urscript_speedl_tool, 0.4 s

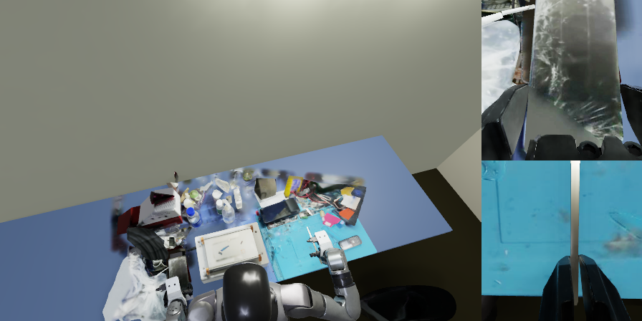R 298 1102 287, -10 94 32, 96 2 26, 6. L -263 1116 166, -15 75 64, 97 -1 23, 72. Camera 1150, -2 82 56, 100 2 0

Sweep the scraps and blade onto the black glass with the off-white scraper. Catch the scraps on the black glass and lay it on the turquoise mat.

speedl(in_tool([0.030, -0.043, -0.016, 0.15, 0.07, -0.19]), a=5) # right
rq_move(255) # right
speedl(in_tool([0.019, 0.001, -0.029, -0.15, 0.10, 0.14]), a=5) # left
rq_move(68) # left
